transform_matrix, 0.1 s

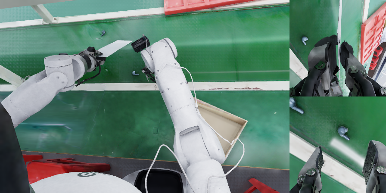R 581 -42 60, 33 22 -92, 57 -82 0, 59. L 577 169 186, 70 -9 -71, 71 -9 70, 1. Camera 140 -201 856, 35 23 -91, 8 -97 -21
right matrix: 0.755 0.567 0.330 0.581 0.521 -0.824 0.225 -0.042 0.399 0.002 -0.917 0.060; gripper: 0.059
left matrix: 0.124 0.705 0.698 0.577 0.992 -0.089 -0.086 0.169 0.001 0.703 -0.711 0.186; gripper: 0.001

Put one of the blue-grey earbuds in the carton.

right matrix: 0.754 0.569 0.328 0.580 0.522 -0.822 0.227 -0.041 0.399 0.000 -0.917 0.060; gripper: 0.058
left matrix: 0.129 0.711 0.692 0.529 0.992 -0.093 -0.089 0.175 0.001 0.697 -0.717 0.190; gripper: 0.000
